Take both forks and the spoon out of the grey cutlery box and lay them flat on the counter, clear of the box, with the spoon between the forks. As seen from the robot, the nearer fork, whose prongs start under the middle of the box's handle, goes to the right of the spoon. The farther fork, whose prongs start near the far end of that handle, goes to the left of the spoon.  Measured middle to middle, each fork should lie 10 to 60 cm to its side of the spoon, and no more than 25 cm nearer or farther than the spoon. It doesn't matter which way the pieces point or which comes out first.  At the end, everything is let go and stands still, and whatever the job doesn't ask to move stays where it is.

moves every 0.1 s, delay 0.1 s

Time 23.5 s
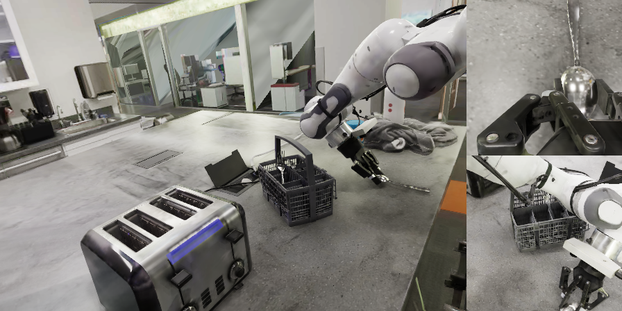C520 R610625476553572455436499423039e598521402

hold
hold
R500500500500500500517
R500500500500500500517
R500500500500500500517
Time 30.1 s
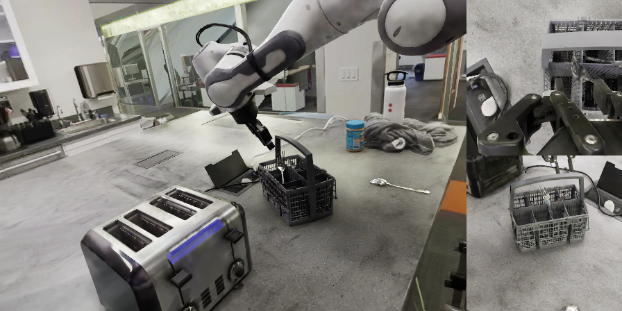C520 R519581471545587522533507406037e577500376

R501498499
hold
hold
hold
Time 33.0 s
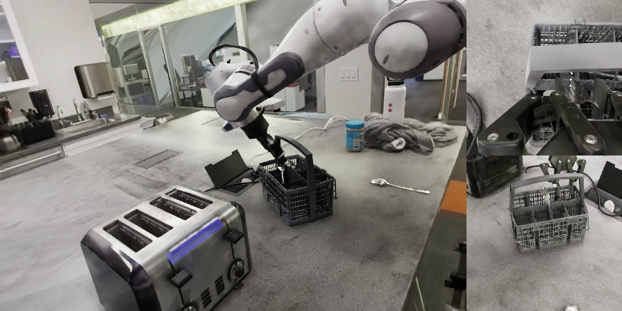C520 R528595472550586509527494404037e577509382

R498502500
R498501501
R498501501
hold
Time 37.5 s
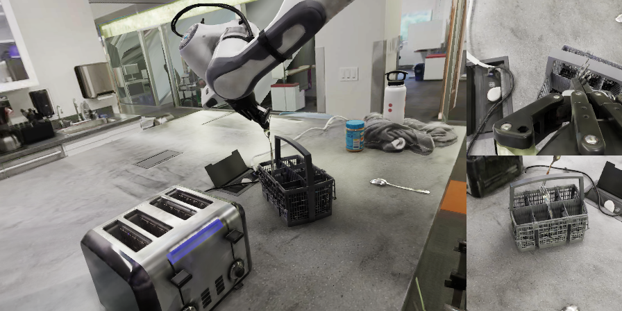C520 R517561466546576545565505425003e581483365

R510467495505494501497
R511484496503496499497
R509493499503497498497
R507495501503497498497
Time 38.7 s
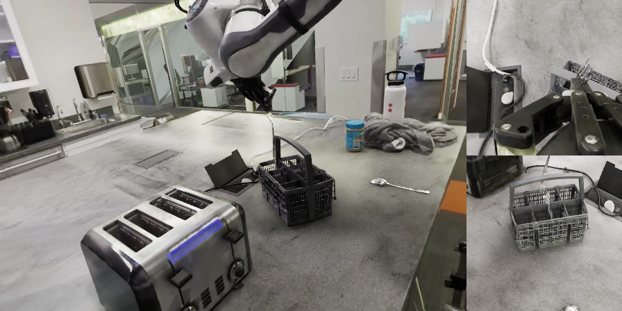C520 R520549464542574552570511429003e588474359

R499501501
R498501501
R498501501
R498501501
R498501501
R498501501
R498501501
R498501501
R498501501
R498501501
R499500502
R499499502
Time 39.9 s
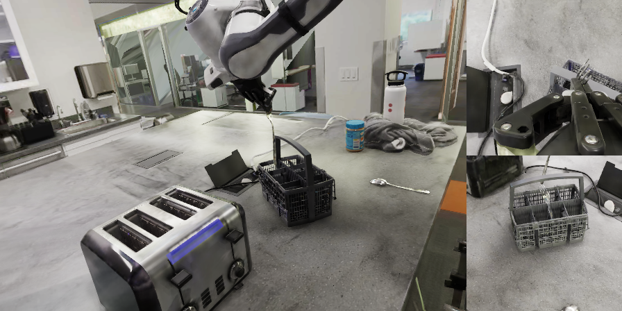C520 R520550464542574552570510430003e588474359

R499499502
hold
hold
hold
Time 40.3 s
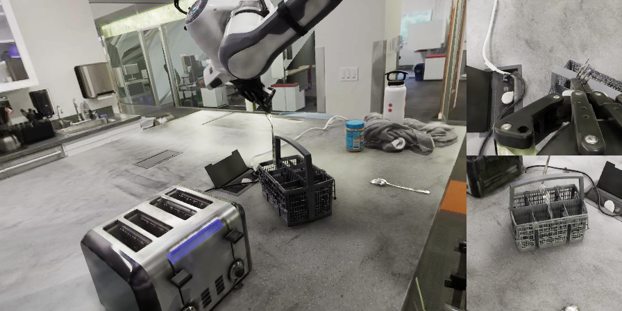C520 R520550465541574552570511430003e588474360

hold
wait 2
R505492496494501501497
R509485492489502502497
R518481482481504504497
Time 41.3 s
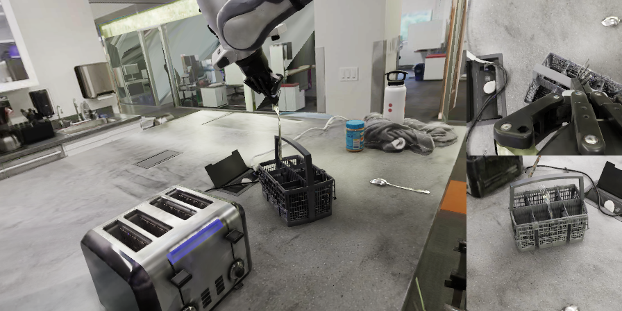C520 R527545461540585533567498425003e592472362

R541502458471505507497
R541512461472504507497
R542518462473504507497
R540524465475503507497
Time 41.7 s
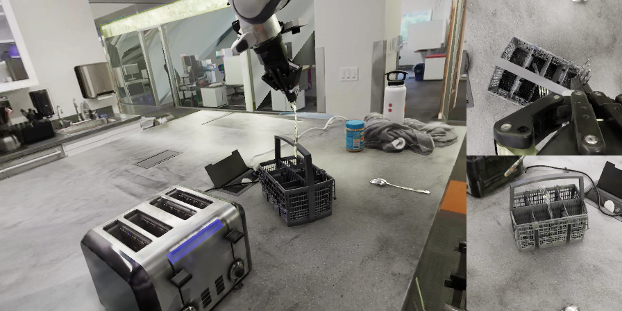C520 R538545455535593508563482425003e598469363

R539527467476503507497
R537529470478503506497
R535530472479503506497
R533531476481503506497
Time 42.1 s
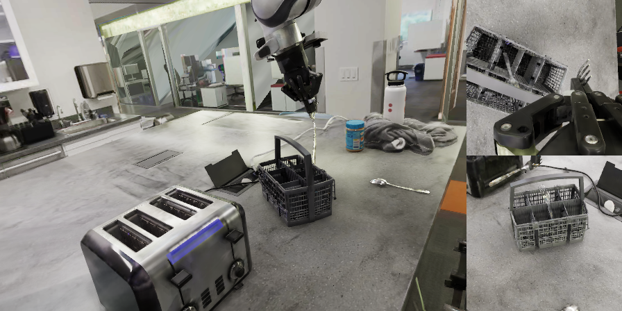C520 R550554451530594487562470428003e603469367

R531532478482502506497
R529534482483502505497
R527536484484502505497
R526537487485502505497
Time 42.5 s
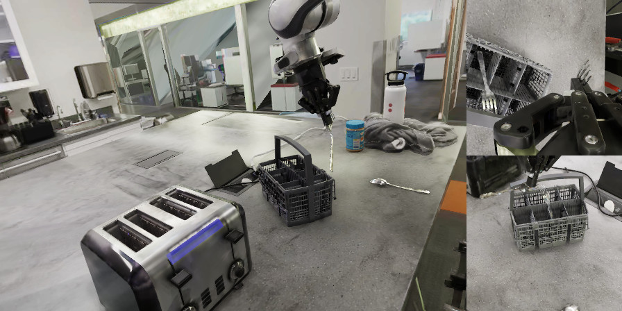C520 R561565449526592471562461432003e605470371

R525537488486502505497
R525537490487502505497
R524537492487502505497
R523537493488502505497
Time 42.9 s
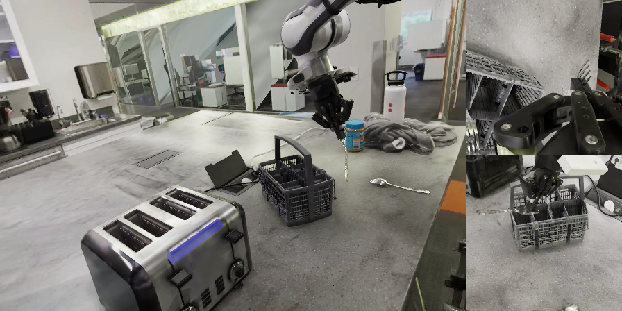C520 R570577449523588460562454437003e606474377

R523537494489502505497
R522537495490502505497
R522537497491501505497
R521537498491501505497
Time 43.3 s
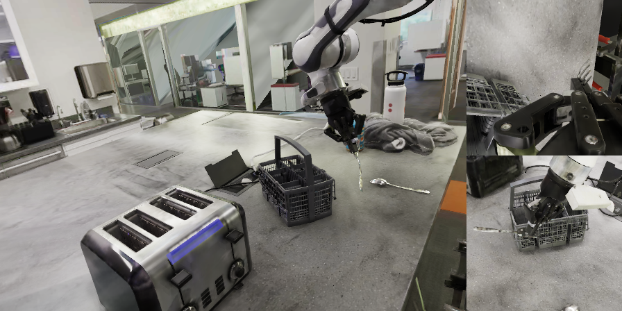C520 R578587450522585452563450440003e607478382

R521537499491502505497
R521536500492502505497
R520536502493502505497
R520536502493502505497
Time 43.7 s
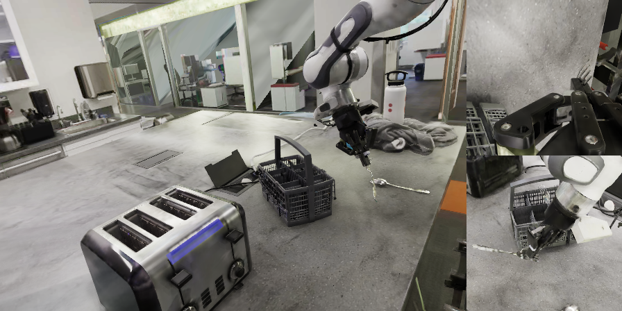C520 R588599450520581445564446445003e608484389

R520536502493501505497
R519536501494501505497
R516534501495501504497
R510527500496502504497
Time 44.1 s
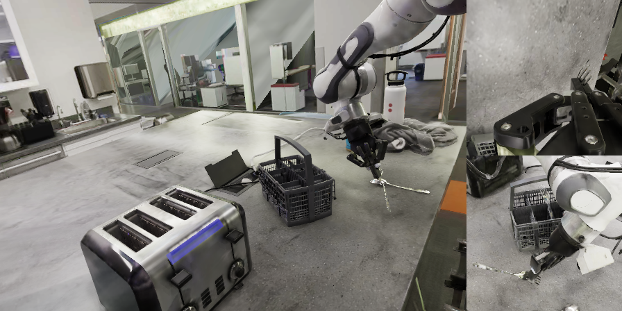C520 R596609451519578440565445448003e610490394

R505522500496502504497
R501518500497502503497
R499515499498502503497
R498513499498502503497
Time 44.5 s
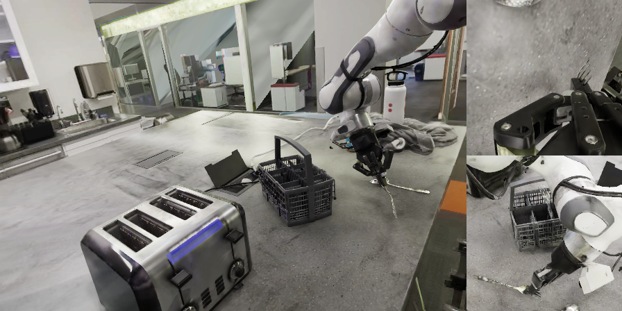C520 R600617452518576438565444450003e611495398

R496509498499502503497
R495507498499502503497
R494507498499502503497
R493508497499502503497
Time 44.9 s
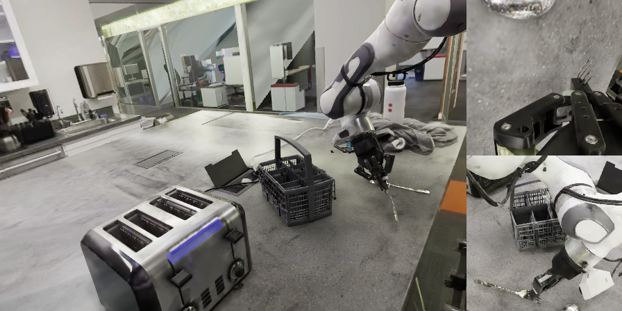C520 R601620452518576438565443450003e610498399

R493507497499502503497
R493507497499502503497
R493507497499502503497
R493505498499502504497
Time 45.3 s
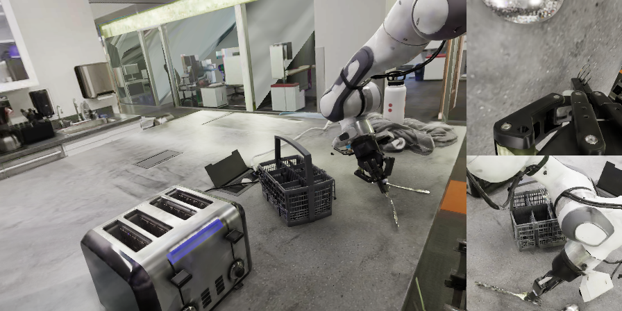C520 R601622452518576437565443450003e610499400

R492503497499502504497
R492501497499502503497
R492500497499502503497
R492499497499502503497
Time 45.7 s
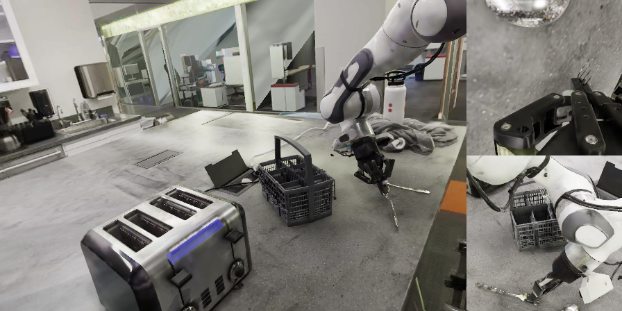C520 R601623452518576437566443450003e610500400

R492499497499502503497
R494499497499502503497
R496499497
R498499498
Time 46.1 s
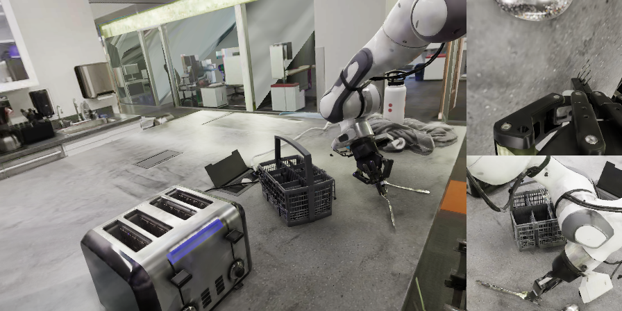C520 R600623452516576437566444450003e610500400

R500499498
R500499498
R500499498
R500499498
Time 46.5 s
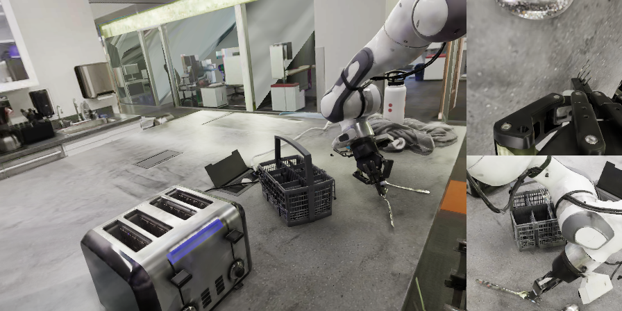C520 R599623452515576437567445450003e611500400

R500499498
R501499499
R501499499
R501499499
R501499499
R501499499
R501499499
R501499499
R501499499
R501499499
R501499499
R501499499
R501499499500500499521
R501499499500500499521
R501499499500500499519
R501499499500500499510
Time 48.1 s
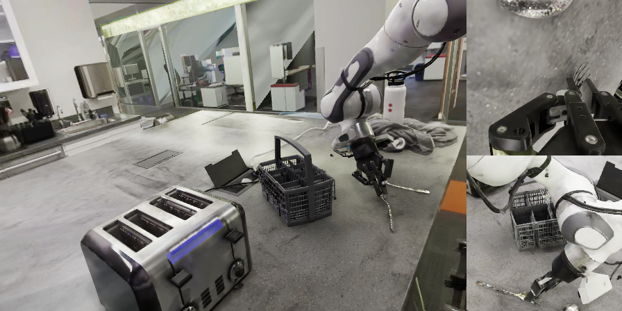C520 R599624451515576436567445450018e611500400

hold
hold
hold
hold
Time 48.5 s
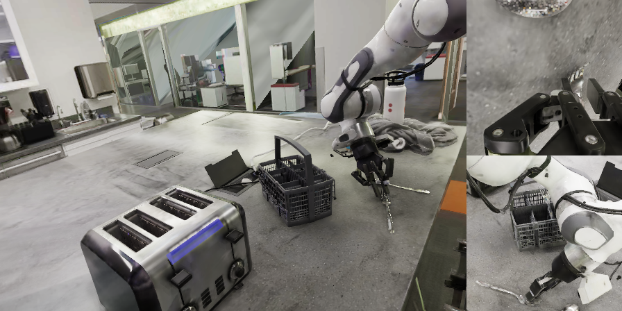C520 R599623451515576436567445450024e611500400

hold
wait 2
R499492504
R499483508
R493470514502502505500
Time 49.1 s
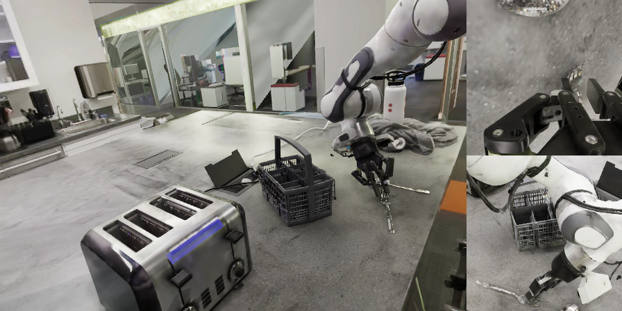C520 R599623451514576436566445450024e611499400

R488460521503504510500
R481458522503506515500
R475459521503507519500
R469463519503507521500
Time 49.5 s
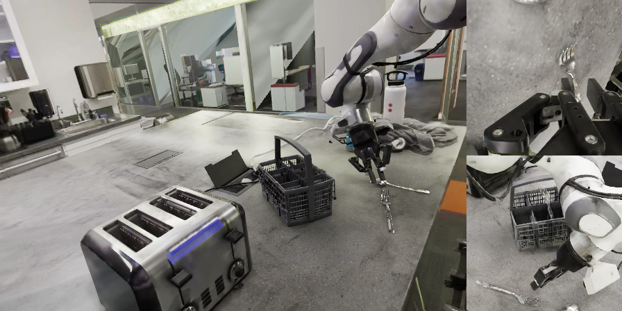C520 R597612456507578438568451445024e613494398

R465467517503506522500
R462470515503506523520
R460471514503506524520
R458473513502507524517
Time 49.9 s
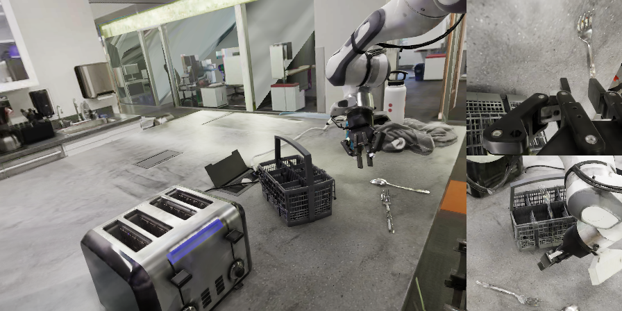C520 R588601460488580441571466439031e618489396

R458474512502507524508
R457477511502507524500
R456479510502507524500
R455481510502508523500
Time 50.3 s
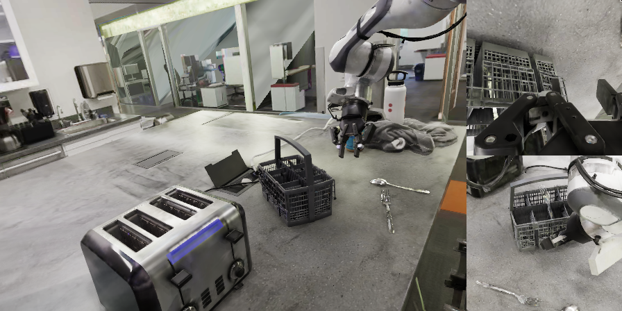C520 R576593462467576443572481433044e621487396

R454483509502508523500
R454485509503508522500
R454486508503508521500
R468491507503506515500
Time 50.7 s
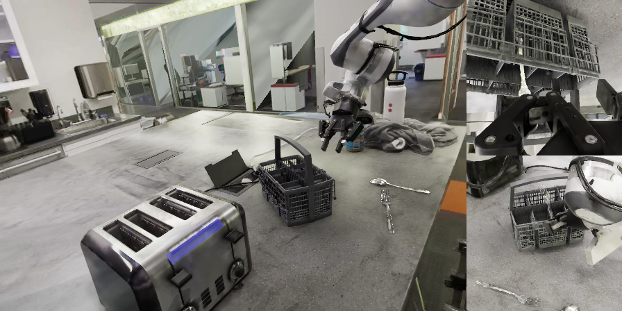C520 R562587463448566446569495428044e623487396

R470493506503506513500
R472494506503506512500
R472495506503506512500
R480497506503504509500
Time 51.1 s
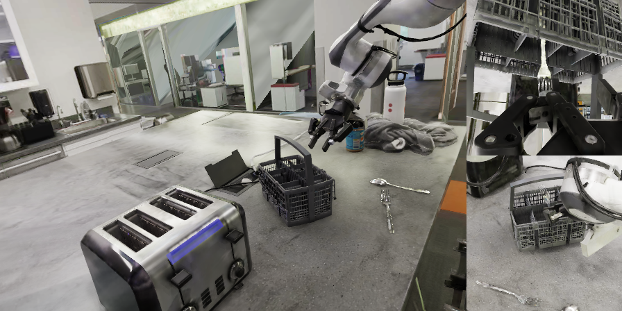C520 R553584463439560448566503425044e623487396

R483499505503504508500
R485501505503504507500
R485502505503504507500
R486502505503503506500
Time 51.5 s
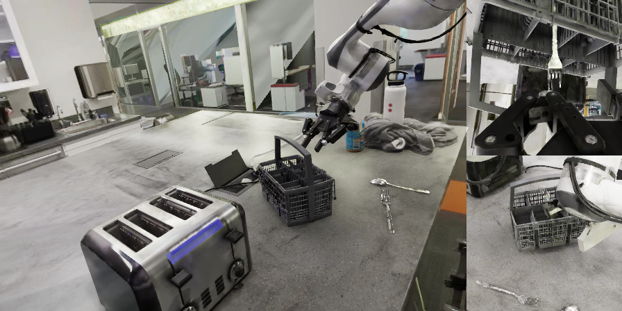C520 R548583463435557450564506424044e623487396

R487502505503503506500
R488502506503503505500
R488503506503503505500
R489503506503503505500
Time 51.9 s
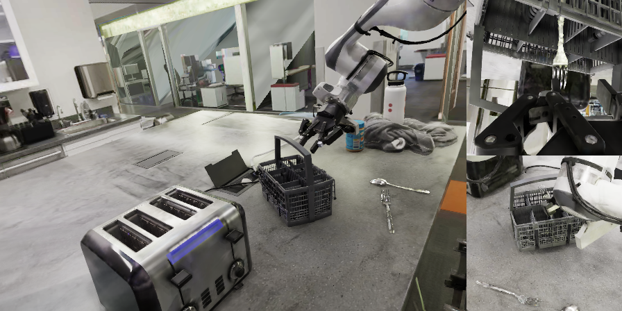C520 R545583462433555450564508423044e622487396

R492503507503503505500
R494504508503503504500
R496504508503503503500
R497503509503503503500
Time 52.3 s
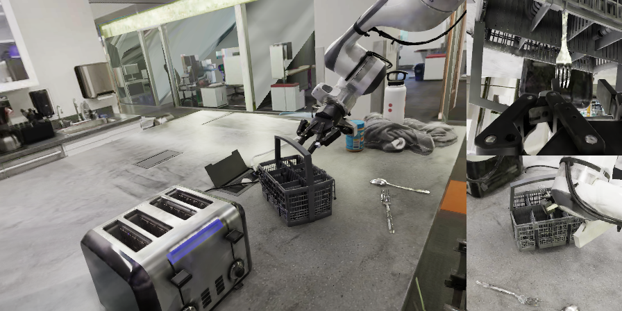C520 R543583461432554451563509423044e622487396

R497503508503503503500
R497502508503502503500
R498502506502502503500
R499501504
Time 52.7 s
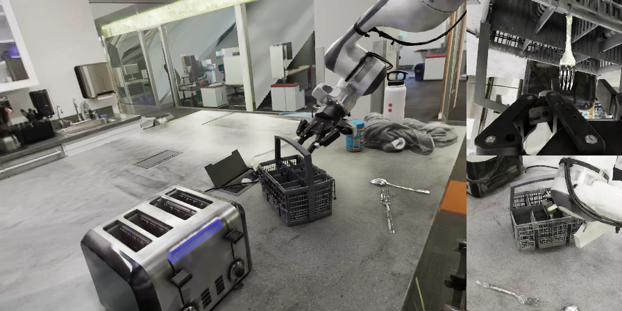C520 R542584462430554453562511422044e623487396

R499501503
R499502502
R499501501
R499502501
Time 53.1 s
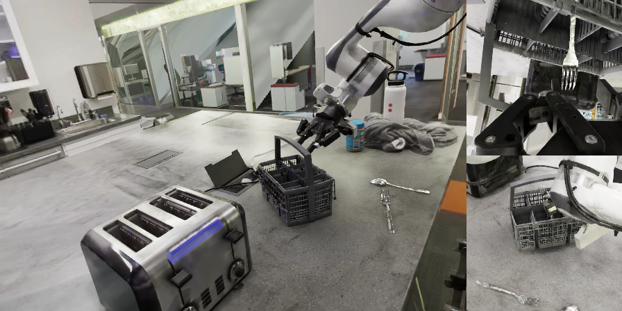C520 R543584463429553454561513422044e623487396

hold
hold
hold
hold
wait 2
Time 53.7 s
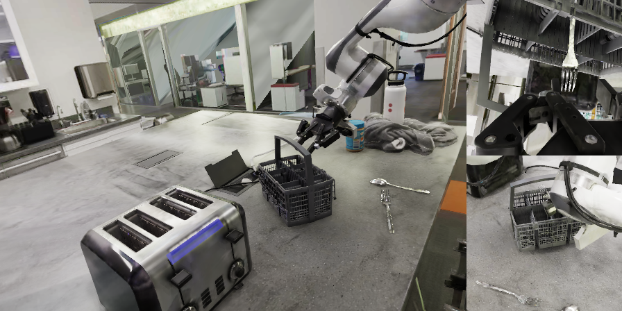C520 R542584463429553454561513422044e623487396

R499499502
R499499502
hold
hold
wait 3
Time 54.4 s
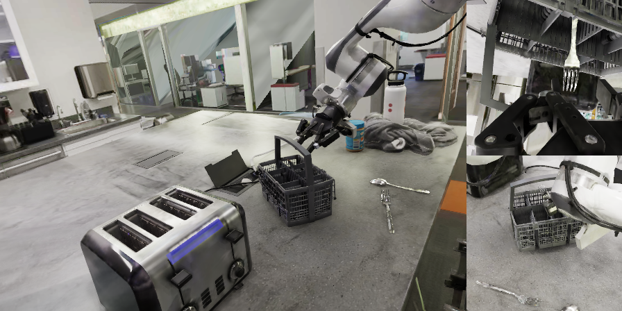C520 R542584464429553454561513422044e623487396

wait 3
R495503496
R489508492500501499500
R483512489
R481515487500502499500
R482515486
R486514487
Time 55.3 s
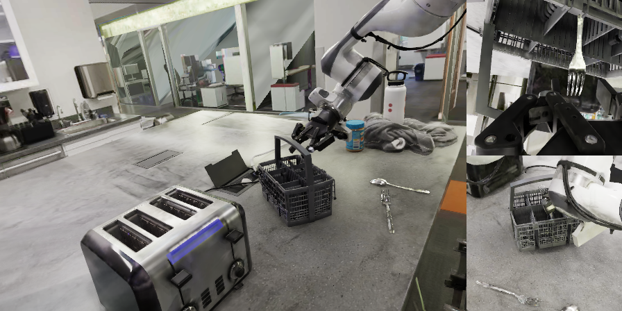C520 R537587462429553454560513421044e622488397

R490512489
R493509491
R495507493
R496507493
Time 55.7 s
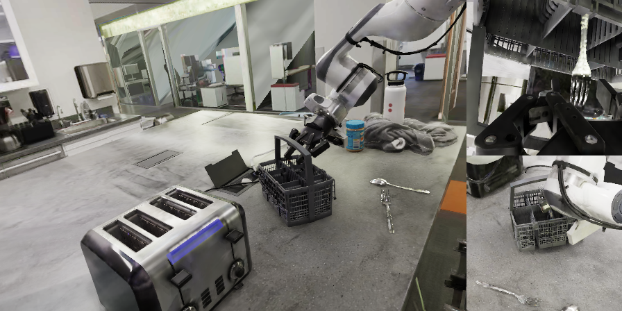C520 R533590459429553454560512421044e620489397

R495507493
R496507493
R496507493
R497506493
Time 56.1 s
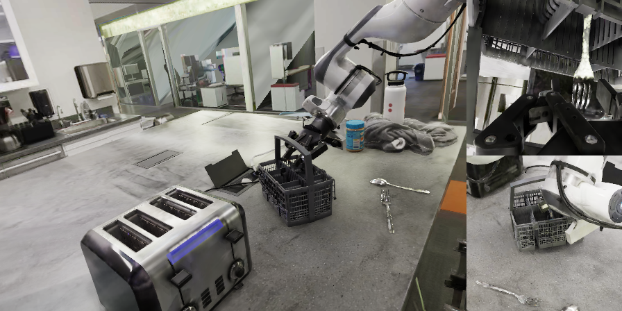C520 R532591458428553454560512421044e619489397

R499505494
R500504495
R501503496
R501503496
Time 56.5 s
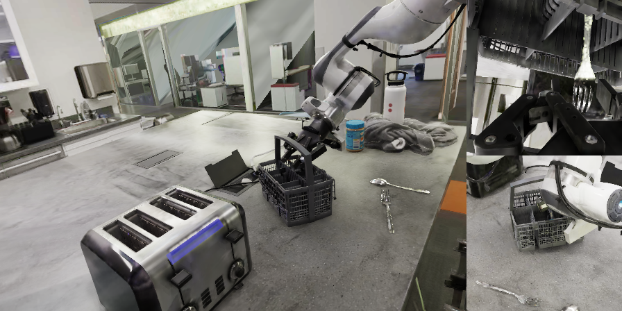C520 R531592458428553454560512421044e619489397

R501502496
R501500496
R501498497
R502497498
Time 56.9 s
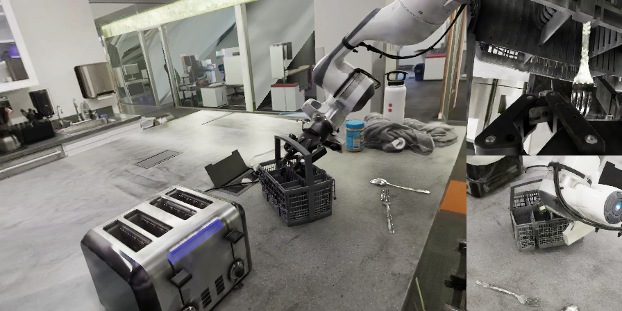C520 R531593457428553455560513421044e619489397

R502496499
R502497499
R501498500
hold
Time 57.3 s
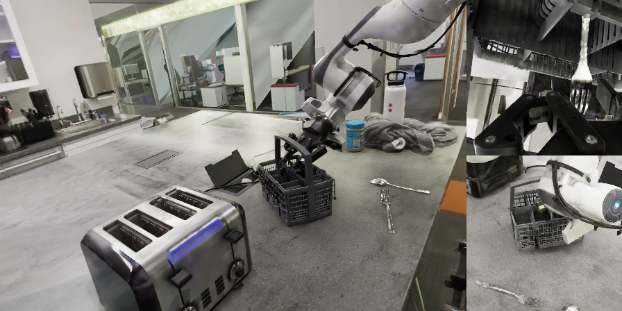C520 R531592457429553455560513421044e619488396

hold
hold
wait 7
R499501500499500500460
R499501500499500500460
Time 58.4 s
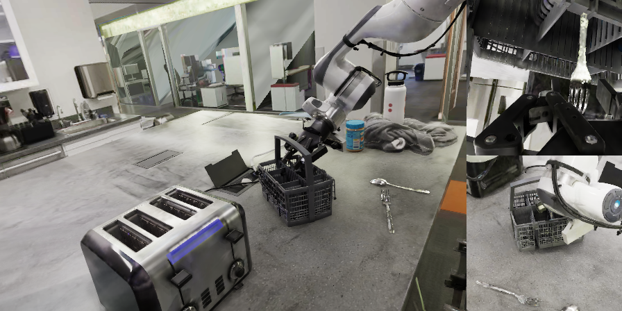C520 R531592457429554455559513421043e619488396

R499501500499500500460
R499501500499500500469
R499501500499500500478
R499501500499500500479
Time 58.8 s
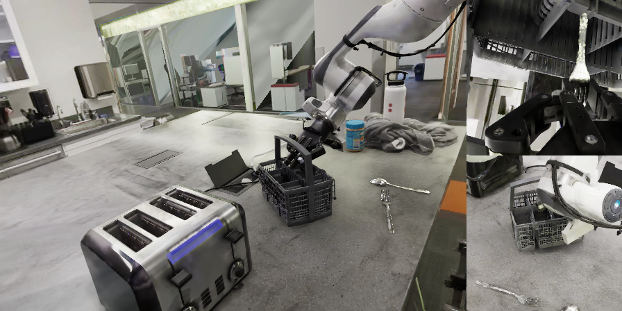C520 R531592457429554455559513421022e619488396

R499501500499500500479
hold
R505497502497500504490
R510493504494499507490
R517488506492498511490
R522484510490498514490
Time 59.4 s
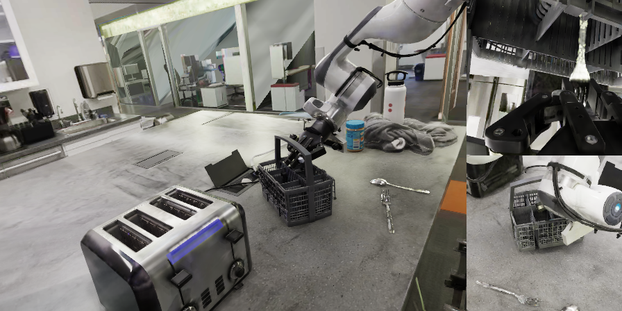C520 R533591456427549453559511420022e620490397

R525480513490498517490
R525478514490497519490
R521471513493498517490
R515465512494499515490
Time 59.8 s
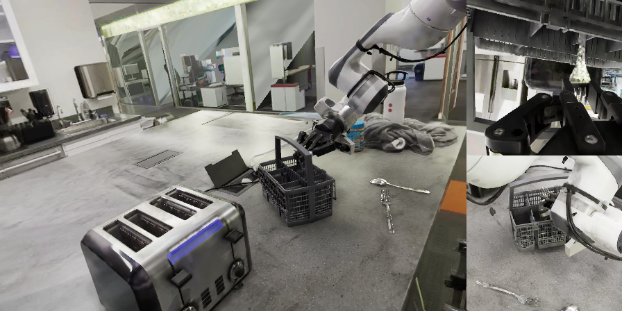C520 R541587459422534448558510419022e625494401

R509455508497499511490
R505447505499500509490
R503439502500500506490
R505432499500501503490
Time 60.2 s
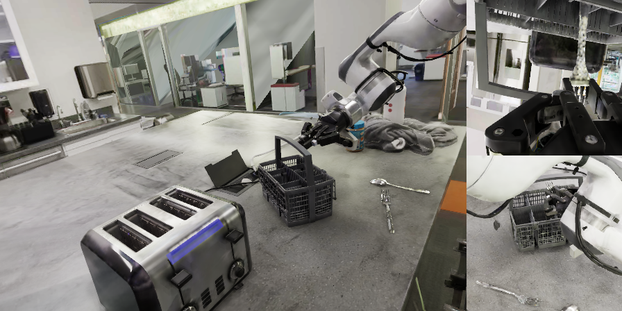C520 R542576462419525448556513419021e629494401

R507426496501501501490
R510424493
R510443491
R509465489
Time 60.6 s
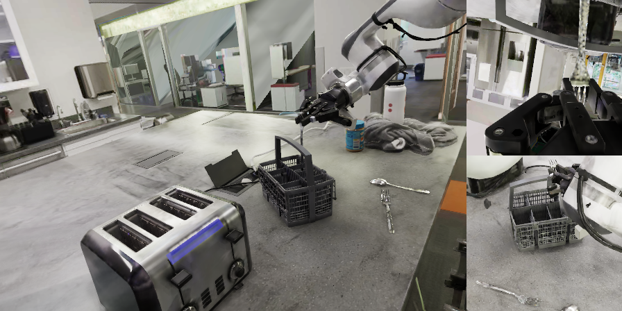C520 R543560464418525448556515418021e630488398

R507483489
R505493489
R505495491
R505493492
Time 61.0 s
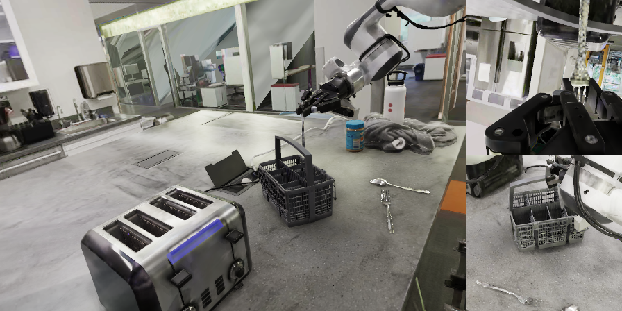C520 R544555463418526449556514418021e631484395

R505492494
R504492496
R502494497
R500497498
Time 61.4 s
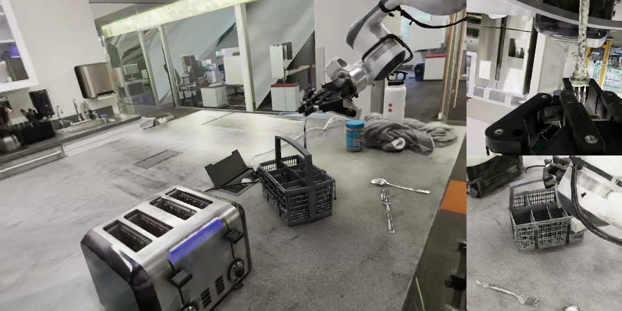C520 R545553461418524449555514418021e632483394

hold
hold
R499502501
R500502502
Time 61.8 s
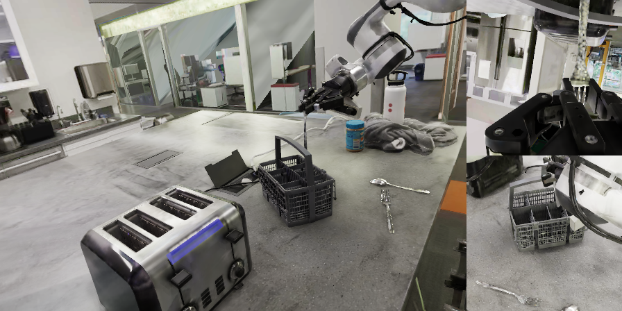C520 R545553461418524448556514418021e632482393

R500502502
R500502502
R500502502
R500502502
R500502502
R500502502
R500502502
R500502502
R500502502
R500502502
R499502502
R499502502
R499501502
R499501502
R499500502
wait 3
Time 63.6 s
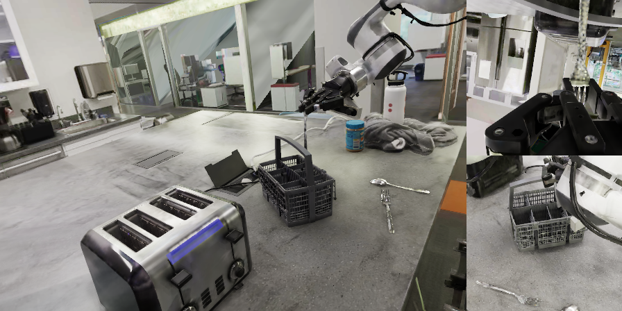C520 R545553461418524449555514418021e632482394

hold
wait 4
R507497504500502497490
R514494508499504494490
R525495514498507490490
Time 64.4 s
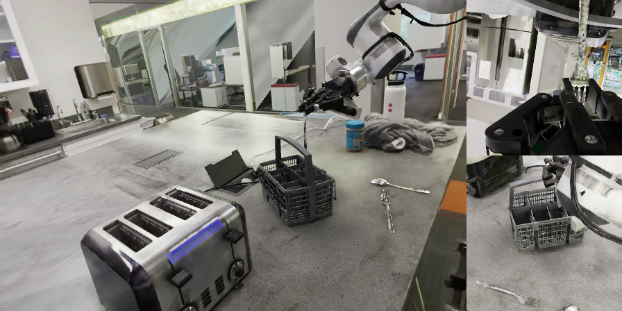C520 R545553462418525449555514418021e632482394

R534497517497509487490
R540500518497510484490
R542503518496510483490
R542505518496510482490
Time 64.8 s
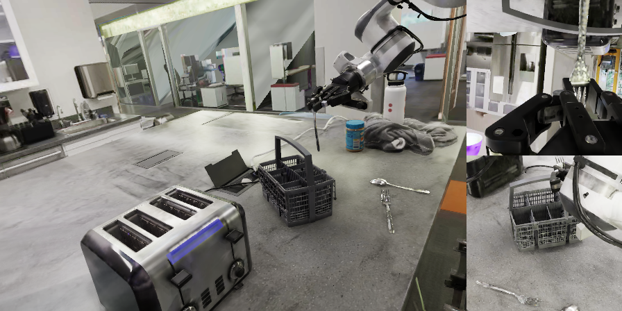C520 R554554469417533455549506413021e633481392

R542508518496510482490
R541510518495510482490
R541512518495510482490
R540513518495511482490
